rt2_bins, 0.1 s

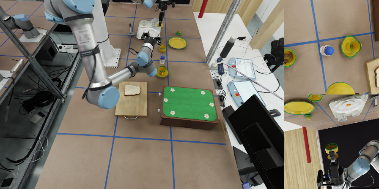R 442 -145 382, 23 97 -3, -96 23 15, 73. L 501 84 319, -9 -46 -88, -15 -87 47, 52. Camera 400 -1124 1003, -2 57 -82, 100 5 0

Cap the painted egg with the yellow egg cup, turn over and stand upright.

0 129 130 128 128 129 128 41 123 110 135 124 128 128 219
